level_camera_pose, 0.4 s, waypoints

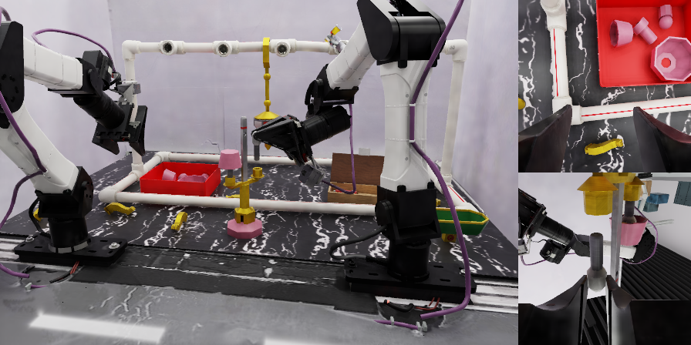R 0 182 787, -90 34 -27, 29 -2 -96, 19. L -320 242 925, 20 63 75, 97 -5 -22, 67. Camera 383, 0 31 95, 100 0 0
R500546447410534473529498404019 L420560481520563575597495478067

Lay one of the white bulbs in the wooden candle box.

R513544449410542494509504401005 L446554459566552555567493426068
